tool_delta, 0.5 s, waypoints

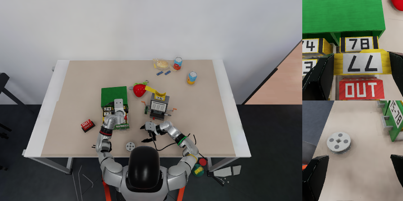R -31 1031 370, -86 49 -13, -12 6 99, 79. L -169 1004 527, -9 70 71, 99 2 11, 62. Camera 1107, 2 86 51, 100 -2 0

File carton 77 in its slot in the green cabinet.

R500500500500500500501 L498499503500499499497
